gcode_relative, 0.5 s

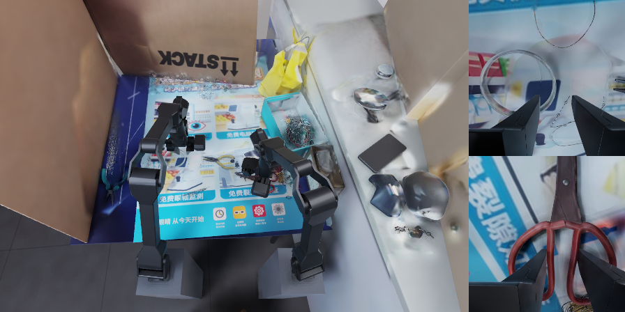R 319 -123 13, 0 0 -100, 96 -28 0, 23. L 422 188 50, -1 0 -100, -1 -100 0, 29. Camera -97 5 918, 50 -2 -86, -1 -100 2

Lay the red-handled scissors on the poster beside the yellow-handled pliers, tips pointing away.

T1 G91 G1 X-0.2 Y-0.3 Z27.6 A0.0 B0.0 C0.0 S0.0
T2 G91 G1 X0.0 Y0.0 Z0.0 A0.0 B0.0 C0.0 S29.3
